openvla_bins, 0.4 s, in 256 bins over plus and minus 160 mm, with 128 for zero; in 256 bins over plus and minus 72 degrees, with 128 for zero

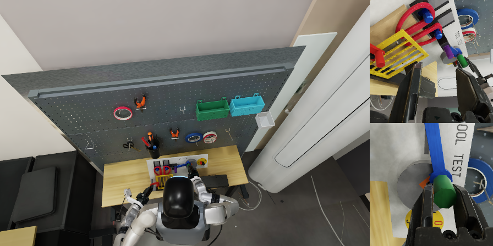R 28 266 1167, -30 -49 82, -6 -84 -53, 19. L -193 363 1100, 45 -60 67, 51 -45 -74, 36. Camera 1328, 0 -57 -82

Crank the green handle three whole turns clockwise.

153 132 134 128 127 127 22 128 128 128 128 128 128 112
